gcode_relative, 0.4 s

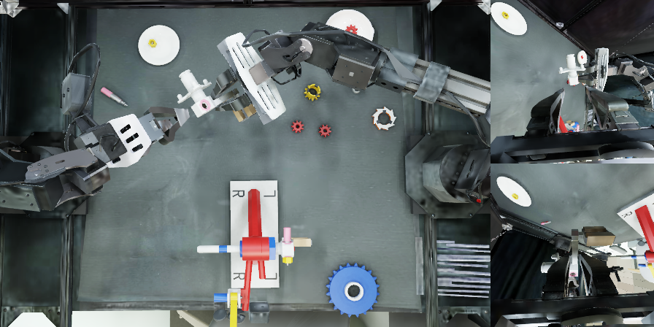R 130 54 206, -21 64 -74, -84 -51 -20, 11. L 84 118 276, 53 -57 -63, 17 -66 73, 44. Camera -21 -3 832, 6 1 -100, 0 -100 -1

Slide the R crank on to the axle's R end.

T1 G91 G1 X-0.6 Y0.2 Z0.6 A0.0 B0.0 C0.0 S0.0
T2 G91 G1 X6.3 Y-6.3 Z-7.5 A-0.8 B0.9 C0.1 S44.1
